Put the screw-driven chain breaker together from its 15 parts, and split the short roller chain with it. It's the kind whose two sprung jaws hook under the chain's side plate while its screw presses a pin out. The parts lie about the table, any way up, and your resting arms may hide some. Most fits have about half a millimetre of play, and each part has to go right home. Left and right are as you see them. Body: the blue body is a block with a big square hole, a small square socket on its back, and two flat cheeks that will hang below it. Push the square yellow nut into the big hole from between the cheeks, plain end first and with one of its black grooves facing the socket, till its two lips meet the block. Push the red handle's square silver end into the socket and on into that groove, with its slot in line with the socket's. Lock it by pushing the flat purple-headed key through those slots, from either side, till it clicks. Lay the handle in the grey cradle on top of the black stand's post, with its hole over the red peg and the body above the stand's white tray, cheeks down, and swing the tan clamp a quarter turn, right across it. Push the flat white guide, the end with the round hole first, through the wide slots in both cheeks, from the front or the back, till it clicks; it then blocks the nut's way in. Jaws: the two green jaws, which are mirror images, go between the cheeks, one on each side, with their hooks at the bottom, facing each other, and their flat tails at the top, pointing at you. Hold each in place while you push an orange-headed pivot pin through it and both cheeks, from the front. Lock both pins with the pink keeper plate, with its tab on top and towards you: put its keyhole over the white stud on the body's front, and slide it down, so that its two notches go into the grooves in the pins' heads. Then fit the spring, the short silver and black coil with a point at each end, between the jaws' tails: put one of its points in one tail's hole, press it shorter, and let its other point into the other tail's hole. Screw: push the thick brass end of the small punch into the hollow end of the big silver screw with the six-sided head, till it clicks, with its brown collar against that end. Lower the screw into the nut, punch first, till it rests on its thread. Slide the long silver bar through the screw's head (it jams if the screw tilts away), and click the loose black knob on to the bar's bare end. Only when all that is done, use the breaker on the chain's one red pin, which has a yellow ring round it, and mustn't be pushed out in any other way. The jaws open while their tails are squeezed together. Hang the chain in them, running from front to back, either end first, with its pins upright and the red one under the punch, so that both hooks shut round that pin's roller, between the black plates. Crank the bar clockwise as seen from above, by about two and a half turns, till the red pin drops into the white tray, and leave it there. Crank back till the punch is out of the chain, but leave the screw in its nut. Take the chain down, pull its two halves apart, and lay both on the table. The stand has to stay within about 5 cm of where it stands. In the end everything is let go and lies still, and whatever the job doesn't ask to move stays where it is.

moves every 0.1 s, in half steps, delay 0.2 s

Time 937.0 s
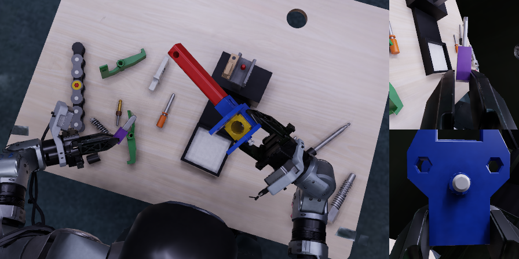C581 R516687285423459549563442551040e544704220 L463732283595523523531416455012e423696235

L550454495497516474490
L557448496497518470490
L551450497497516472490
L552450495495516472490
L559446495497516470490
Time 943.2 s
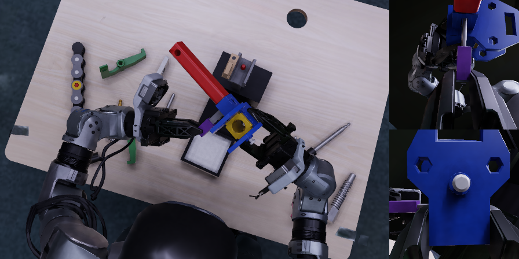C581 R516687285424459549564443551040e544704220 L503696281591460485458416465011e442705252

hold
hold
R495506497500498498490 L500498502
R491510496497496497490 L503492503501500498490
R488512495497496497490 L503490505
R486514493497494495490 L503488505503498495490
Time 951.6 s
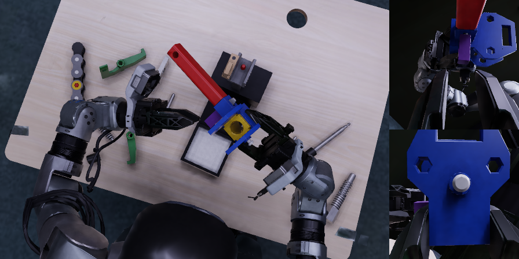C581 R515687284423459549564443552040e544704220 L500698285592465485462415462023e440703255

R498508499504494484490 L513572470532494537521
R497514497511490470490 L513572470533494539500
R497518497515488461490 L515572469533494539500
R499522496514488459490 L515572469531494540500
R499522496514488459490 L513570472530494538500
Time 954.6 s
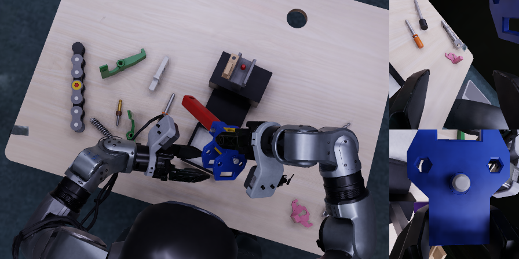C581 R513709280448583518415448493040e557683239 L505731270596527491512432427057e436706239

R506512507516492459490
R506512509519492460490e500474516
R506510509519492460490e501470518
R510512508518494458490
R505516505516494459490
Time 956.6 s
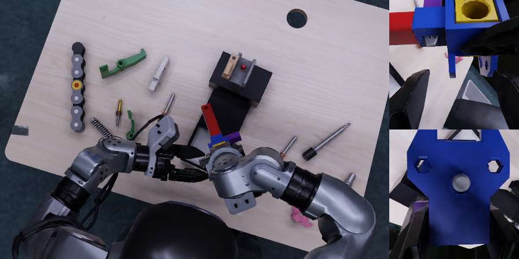C581 R512727276498594533406509468040e554677246 L505731270596527491512432427057e435706239

R508494515506506499490
R505494513504506499490
R508492516506506499490
R509492518506506499490
R509492518506506499490
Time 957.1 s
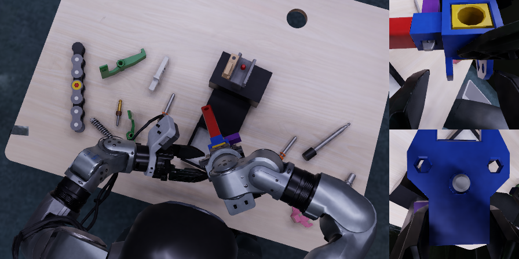C581 R512728276498594533406509469040e554676246 L505731270596527491512432427057e435706239

R508492516506506499490
R509492518506506499490
R509492518506506499490
R508492516506506499490
R510492516506506499490
R511492518506506499490
R508492516506506499490
R508492516506506499490
R508492516506506499490
R508492516506506499490
R508492516506506499490
R508492516506506499490
R508492516506506499490
R506492515504506499490
R505494513
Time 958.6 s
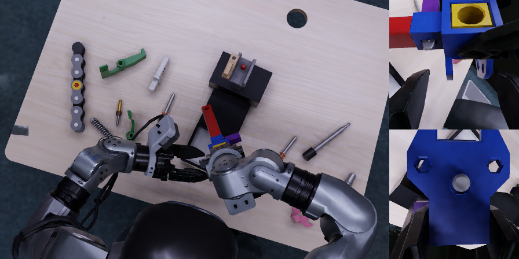C581 R512728276498594533405509469040e554676246 L505731270596527491512432427057e435706239

R504496507
R501496504
R501496504
R501496504
R501498504 L517506496498498500500
R501498504 L532510490496498499500
R501498504 L541512490
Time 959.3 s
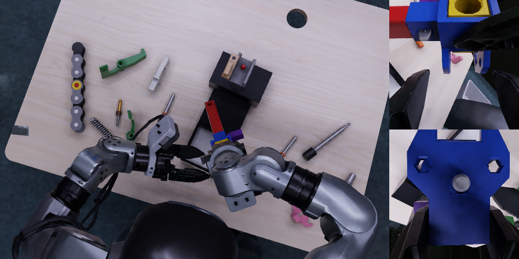C581 R513727278500594534405510471040e554676246 L505731270596527491512432428057e436706239

R501498504 L537514491
R501498504 L531512492498498500500
R500496502 L519508495
R500498502 L516506498
L516506498
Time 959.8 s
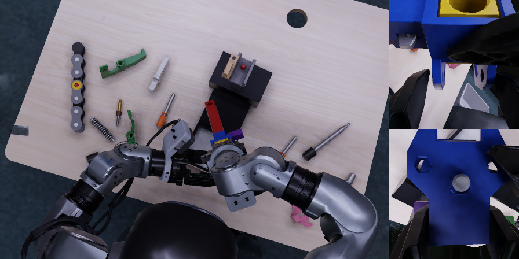C581 R513727278499594534405510471040e554676246 L512733268596526492513430429057e440709239

L520504499
L520504497
L520504497
L518504498
L512504499
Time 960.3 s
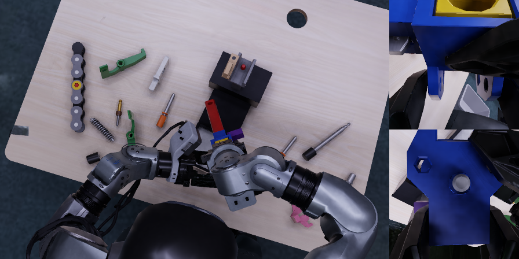C581 R513727278500594535405510472040e554676246 L516734268596526492513430430057e443709239

L506502499
L504500499500502500460
L506498499500502498460
L506498499500502498460
L504498499500500498460
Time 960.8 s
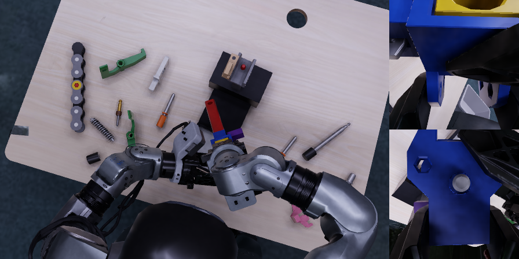C581 R513727278500594535405510472040e554676246 L517735268596526492513430429046e444710239

L503498497500500500460
L503498497
L503498497
L504498499
L504498499
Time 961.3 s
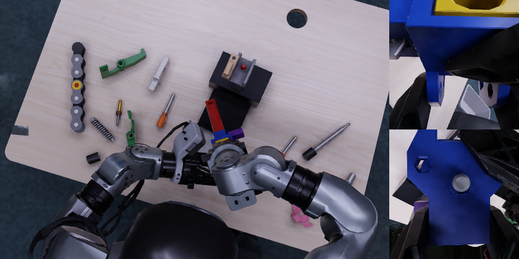C581 R513727278500594535405510472040e554676246 L517735268596526492513431429046e444710239

L504498499
L503498497
L503498497
L504498499
L504498499
L504498499
L503498497
L504498499
hold
R498500499500498500514
R498500499500498500512
R498500499500500500510
L502494501
L502496501
R504502499 L502496500
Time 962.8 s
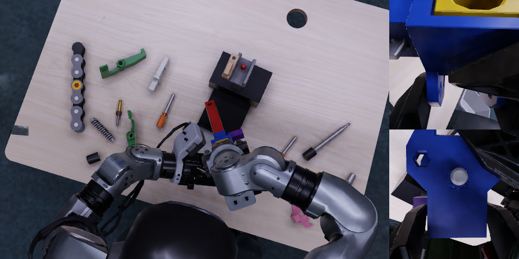C581 R512727278499594535405510471051e554676246 L517735267596527492514430430046e444710239

R501502498 L502496501
L502496501
R501502498 L502496501
L502496500
L502496500
L502496500
L502496501
L502496501
L502496501
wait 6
R500498500 L498500499
R500496498 L498502499
R499494496
R497490497 L500504498
R498490499 L500504498
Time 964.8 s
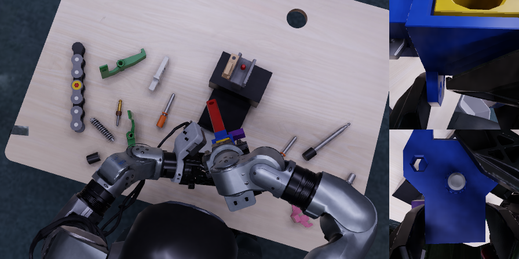C581 R513727278500594534405510472051e554676246 L517734267596526492513431429046e444710239

R500490500 L498504499
R500488502e503478505 L498504499
R499488502e504476507 L498504499
R499492496
R499496494 L498504499
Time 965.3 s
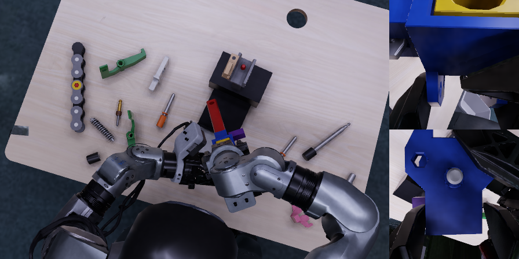C581 R513725278500594535405510472051e554675246 L517735267596526492513431429046e444710239

R499492496 L498504499
R500492500
R502490500
R502490500e503478503
R500488500e501476506
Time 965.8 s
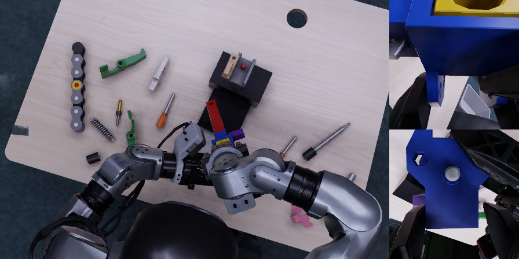C581 R512724277499594534405510472051e555672247 L517735267596526492513430429046e444710239

R500492498
R499496494
R501494498
R502492500
R502490500
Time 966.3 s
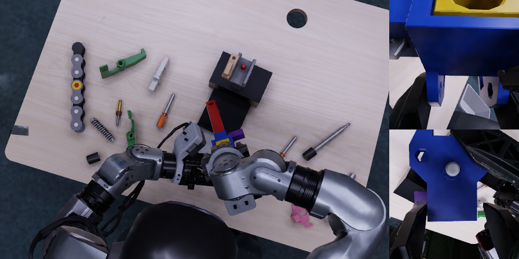C581 R512722276499594534405510472051e555670247 L517735267596526492513430429046e444710239

R500490500
R500488500e501478504
R500488502e501476504
R501492498
R501496496
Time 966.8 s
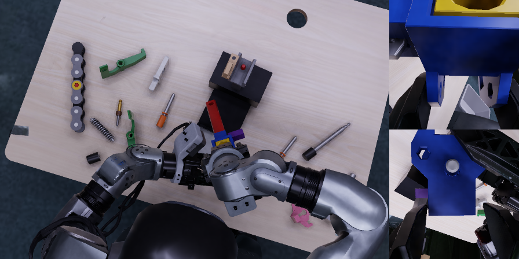C581 R512721276500594535405510472051e555668247 L517735267596526492513430429046e444710239

R501494498
R502492500
R502490500
R502490500e499480502
R500488500e499478504
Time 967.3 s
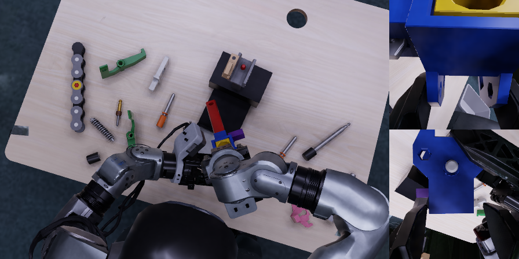C581 R512720275499594534405510471051e556666248 L517735267596526492513430429046e444710239

R500492498
R501496496
R502494500
R502492500
R502488500
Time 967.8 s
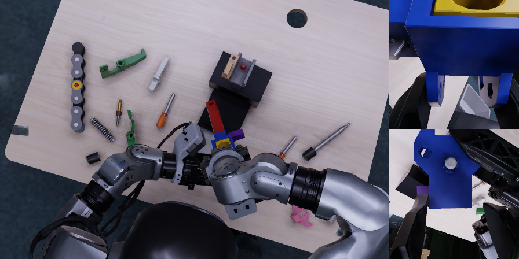C581 R512718274499594534405510471051e556663248 L517735267596526492513430429046e444710239

R502486500504502499500
R502484500e500476502
R500484498e500474500
R513478484495508512460
R522470472489514523460
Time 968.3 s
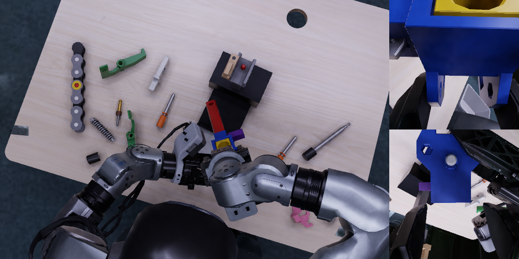C581 R512716274500593536405511472051e557661247 L517735267596526492513430429046e444710239

R520464472488518534463
R506466474487516538482
R497470480485518539500
R494468485485518539500
R491466490486520541500
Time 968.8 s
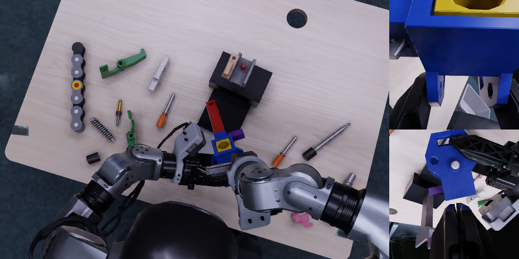C581 R517710270486595529402491485000e564656238 L517735267596526492513430429046e444710239

R495464495488522540500
R492462502487524538500
R491462504487524538500
R490460509487526538500 L496486474504502501490
R493460512487528538500 L491470449510504499490
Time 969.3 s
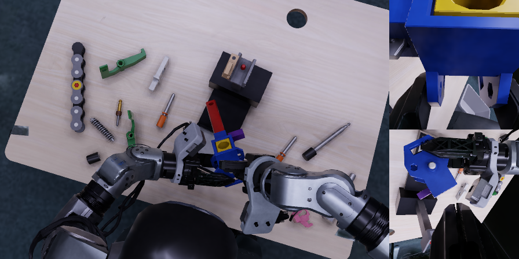C581 R515703267464590523407462502000e568654230 L517735267596526492513430429046e444710238

R494472510492518527500 L495472454510504499490
R497474513494518524500 L498466451512506497490
R498472515494518524500 L494466444514506499490
R500472516494520524500 L493466440514508499490
R499468521490522527500 L501464448524512496490
